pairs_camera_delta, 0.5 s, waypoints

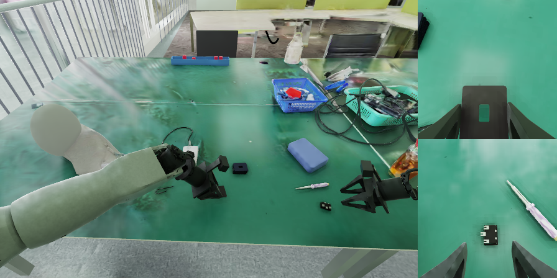R 423 179 639, -70 35 62, 39 -55 74, 44. L 26 169 679, 62 53 57, 17 62 -76, 45. Base. Camera 624, 0 -77 -64

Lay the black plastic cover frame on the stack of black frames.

R: position x=+0 y=+0 z=+0 grip=+1 | L: position x=+61 y=-66 z=+77 rotation rx=+0.2 ry=+2.2 rz=+1.4 grip=-45
